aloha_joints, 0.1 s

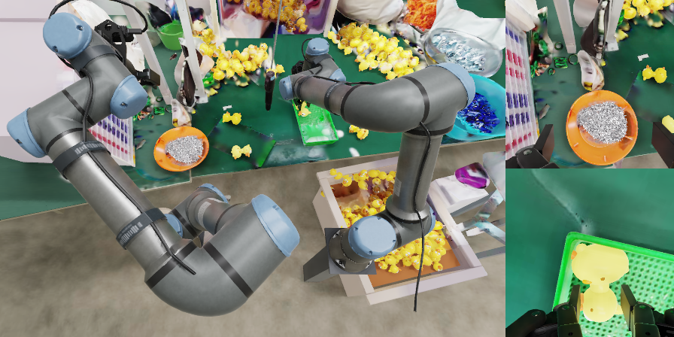R joints -66 -118 -97 -55 90 0, 621 -181 47, 0 0 -100, 38 -93 0, 39. L joints -45 -54 -110 -84 71 39, 376 370 418, 48 1 -88, 2 -100 0, 88. Camera -189 39 1001, 46 1 -89, 1 -100 0
[-0.791, -0.946, -1.920, -1.471, 1.239, 0.687, 1.00, -1.159, -2.063, -1.688, -0.964, 1.574, 0.009, 0.44]

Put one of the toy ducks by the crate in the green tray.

[-0.791, -0.946, -1.920, -1.471, 1.239, 0.687, 1.00, -1.159, -2.042, -1.672, -0.999, 1.574, 0.007, 0.45]
